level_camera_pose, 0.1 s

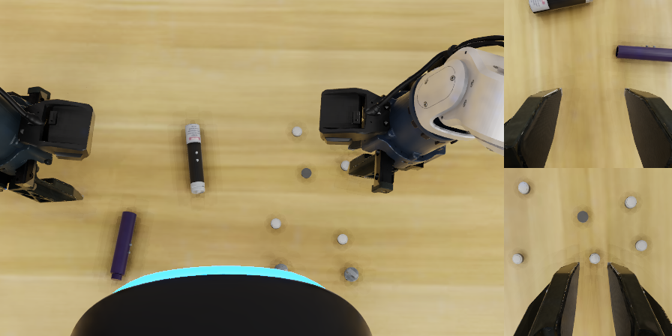R 101 810 263, -38 93 2, 8 2 100, 20. L -136 789 246, 49 87 -4, -8 0 -100, 44. Camera 842, 1 95 30, 100 -1 0
R525702316462593502508502600020 L466697311549587496492500400044

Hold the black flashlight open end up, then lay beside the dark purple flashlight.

R525702316462593502508501600019 L470697312551586506512500401045
